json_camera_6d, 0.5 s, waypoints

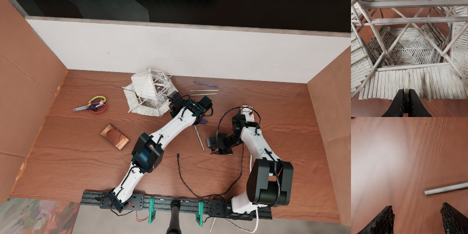R 183 160 836, -58 43 69, -18 -90 40, 45. L -23 -53 847, -58 -32 75, 72 -63 28, 3. Camera 914, 0 -40 -92
{"right": {"position": [0.183, 0.160, 0.836], "rotation": [-0.792, -0.110, -0.600, -0.180, -0.898, 0.401], "gripper": 0.045}, "left": {"position": [-0.023, -0.053, 0.847], "rotation": [-0.383, -0.704, -0.598, 0.721, -0.632, 0.283], "gripper": 0.003}}

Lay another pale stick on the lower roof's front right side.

{"right": {"position": [0.184, 0.160, 0.836], "rotation": [-0.793, -0.108, -0.600, -0.180, -0.899, 0.400], "gripper": 0.046}, "left": {"position": [-0.020, -0.056, 0.862], "rotation": [-0.392, -0.710, -0.585, 0.715, -0.635, 0.291], "gripper": 0.000}}
